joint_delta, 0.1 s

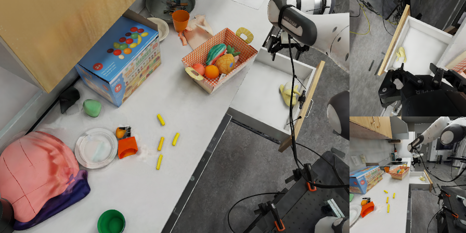R joints -3 42 -37 -79 19 101 4, 568 -333 87, -23 6 -97, 68 72 -12, 88. Camera 348 439 906, 34 -29 -89, -65 -76 0

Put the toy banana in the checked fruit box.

R480555501517495526489501
